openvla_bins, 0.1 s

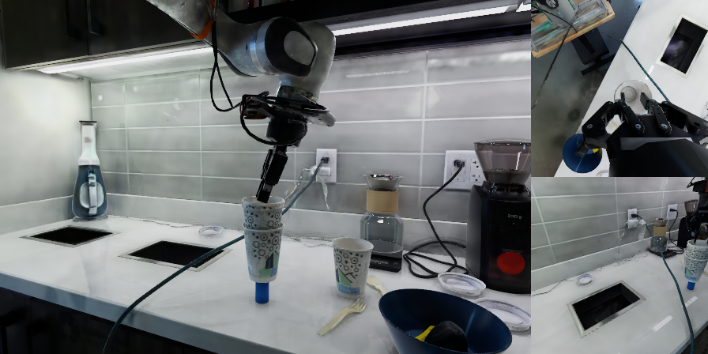R -6 37 613, -33 94 5, -9 -9 99, 37. Camera 327, 0 -99 -10

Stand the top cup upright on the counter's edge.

128 130 128 129 128 128 153
